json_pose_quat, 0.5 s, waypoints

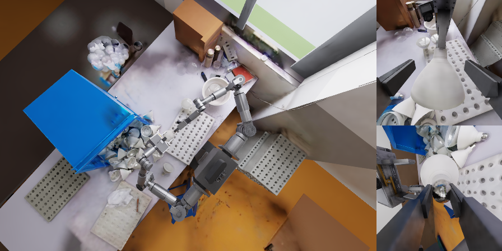R 431 -32 306, 21 84 -49, 0 -51 -86, 22. L 442 41 333, -6 -80 -59, -99 13 -8, 70. Camera 288 -30 1511, 7 -8 -99, -76 -65 0
{"right": {"position": [0.431, -0.032, 0.306], "rotation": [0.495, -0.863, 0.051, -0.092], "gripper": 0.022}, "left": {"position": [0.442, 0.041, 0.333], "rotation": [0.315, 0.576, -0.681, 0.324], "gripper": 0.070}}

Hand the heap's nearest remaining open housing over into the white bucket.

{"right": {"position": [0.424, -0.161, 0.324], "rotation": [0.369, -0.924, 0.043, -0.084], "gripper": 0.000}, "left": {"position": [0.433, 0.190, 0.292], "rotation": [0.236, 0.667, -0.657, 0.260], "gripper": 0.060}}
